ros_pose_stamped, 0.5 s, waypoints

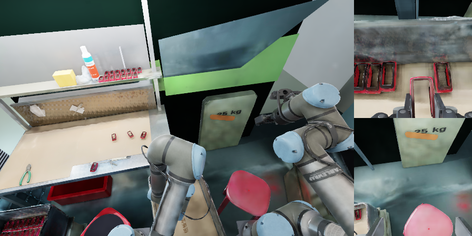R 380 -365 427, 49 -1 -87, -1 -100 1, 88. L 358 48 -133, 49 10 -87, 19 -98 0, 30. Camera -110 67 987, 71 -2 -71, -6 -100 -3
right_pose: {position: {x: 0.3796, y: -0.3648, z: 0.4268}, orientation: {x: 0.968, y: -0.003, z: 0.251, w: 0.006}}
right_gripper: {position: 0.0876}
left_pose: {position: {x: 0.3579, y: 0.0475, z: -0.1328}, orientation: {x: -0.962, y: -0.092, z: -0.256, w: 0.026}}
left_gripper: {position: 0.0296}

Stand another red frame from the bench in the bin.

left_pose: {position: {x: 0.4118, y: 0.0596, z: -0.1983}, orientation: {x: -0.963, y: -0.082, z: -0.254, w: 0.024}}
left_gripper: {position: 0.0121}
